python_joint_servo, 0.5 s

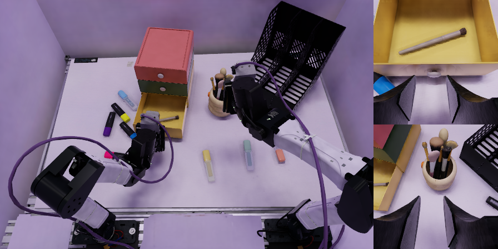R joints 37 78 61 -9 24 15, 367 -104 222, 90 16 -40, 15 -99 -5, 33. L joints -35 87 21 43 -24 -10, 333 156 55, 92 -13 -36, -14 -99 -1, 44. Camera -184 20 942, 53 2 -85, -1 -100 -3
right.servo_j([0.640, 1.364, 1.067, -0.154, 0.424, 0.262])
right.gripper.move(0.033)
left.servo_j([-0.609, 1.515, 0.362, 0.751, -0.427, -0.166])
left.gripper.move(0.044)

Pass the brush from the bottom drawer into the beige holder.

left.servo_j([-0.665, 1.353, 0.322, 0.626, -0.487, -0.200])
